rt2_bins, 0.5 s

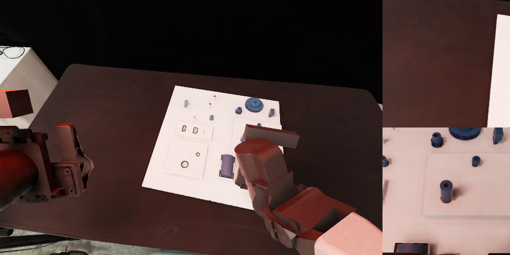R 389 -107 57, 73 -12 -67, -17 -98 -1, 10. L 335 252 213, 74 2 -67, 2 -100 0, 73. Camera 225 38 528, 53 0 -85, 1 -100 1

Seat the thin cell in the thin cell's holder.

0 128 128 127 128 128 128 255 128 128 128 128 128 128 3
